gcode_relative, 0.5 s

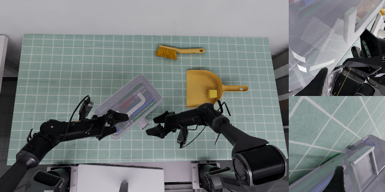R 190 -73 83, -14 79 -59, -58 42 70, 80. L 196 59 178, 15 -85 -50, 34 -43 83, 98. Camera 147 12 868, 21 -6 -98, -1 -100 6

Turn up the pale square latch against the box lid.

T1 G91 G1 X0.7 Y0.0 Z0.8 A-0.2 B-0.1 C0.0 S80.2
T2 G91 G1 X0.0 Y0.0 Z0.0 A0.0 B0.0 C0.0 S98.5
